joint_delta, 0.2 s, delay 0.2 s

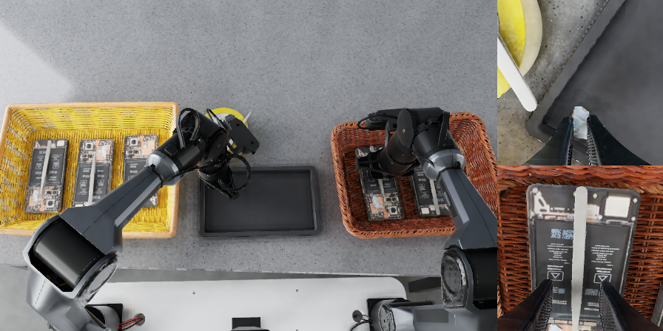R joints 2 94 -63 -1 67 -4, 287 -287 41, 0 1 -100, 8 -100 -1, 33. L joints -39 109 -82 -3 67 16, 283 55 41, 5 -3 -100, -82 -57 -2, 11. Camera -1 4 861, 35 -2 -94, -2 -100 1

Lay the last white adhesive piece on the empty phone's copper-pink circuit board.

R501446494499513501501 L554408513504504423494
